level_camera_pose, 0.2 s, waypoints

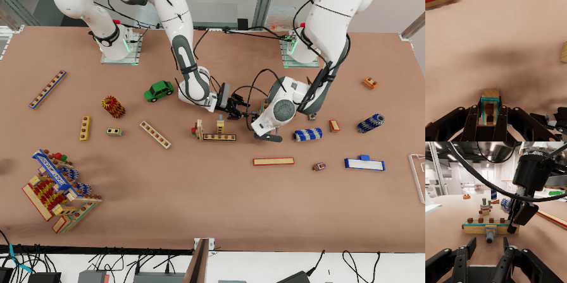R 178 904 471, 95 25 -17, -17 1 -98, 57. L 253 917 401, 5 96 26, -98 0 18, 32. Camera 935, 0 95 32, 100 0 0
R544726368595525483483501402057 L563729350505596526402500518032

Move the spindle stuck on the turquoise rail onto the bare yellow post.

R545726368595526484483501401057 L563729350505596526402500518000
